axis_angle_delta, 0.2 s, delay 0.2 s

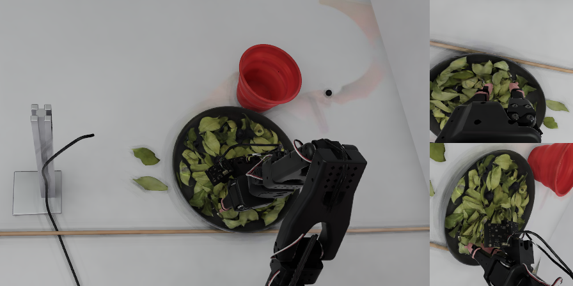R 168 -5 49, 5 1 -100, -15 99 0, 25. Camera -32 257 753, 38 -30 -87, -12 -95 27

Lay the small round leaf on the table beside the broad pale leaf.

position: -0.4 -0.4 -0.6; rotation: -0.24 0.49 -0.84 1.1; gripper: 2.4
